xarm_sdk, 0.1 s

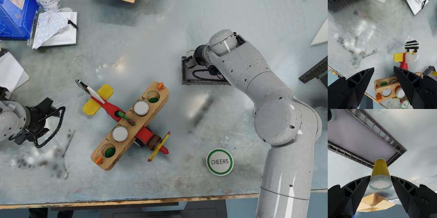R 660 -133 123, 42 26 -87, -53 85 0, 52. L 380 339 237, 24 -11 -96, 74 -62 26, 59. Camera 120 6 1026, 34 -2 -94, -5 -100 0
right.set_servo_cartesian([660.2, -132.6, 123.3, 179.8, 29.6, -148.3])
right.set_gripper_position(489)
left.set_servo_cartesian([380.4, 339.4, 237.1, 165.2, -3.8, 50.8])
left.set_gripper_position(561)

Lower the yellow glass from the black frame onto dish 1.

right.set_servo_cartesian([662.0, -133.7, 140.5, 179.7, 30.1, -148.4])
right.set_gripper_position(103)
left.set_servo_cartesian([380.5, 339.2, 237.3, 165.2, -3.8, 50.8])
left.set_gripper_position(565)
